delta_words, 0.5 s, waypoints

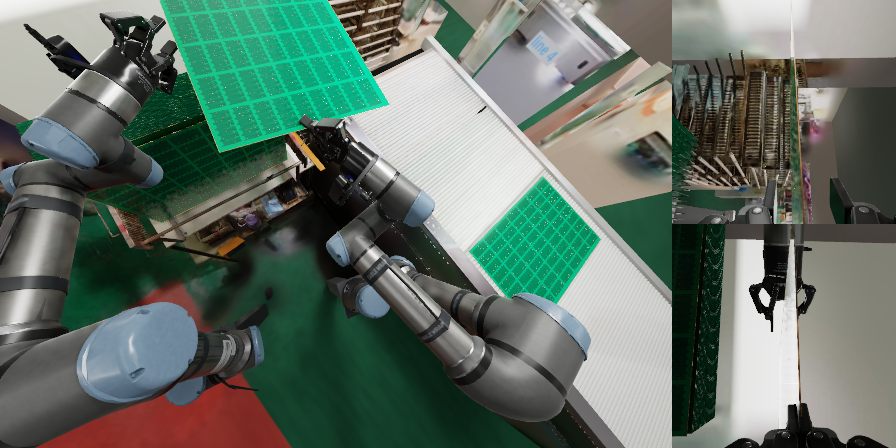R -8 343 309, -81 -4 59, 2 -100 -4, 4. L -312 344 489, 30 0 95, 0 -100 0, 40. Camera 674, 16 96 25, 99 -16 0

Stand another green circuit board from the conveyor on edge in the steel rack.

R right 0 close 4 L right 11 up 1 away 8 tipaway 0 close 1
